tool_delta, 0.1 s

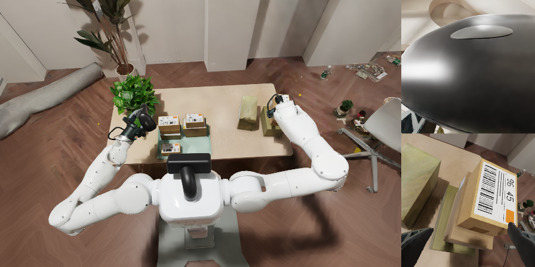R 417 979 691, 19 77 61, 93 -33 13, 81. L -308 917 639, 47 -7 88, 49 85 -20, 50. Camera 1256, -1 87 49, 100 2 0

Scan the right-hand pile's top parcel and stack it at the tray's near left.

R509535494513497532501 L500500500500500500454
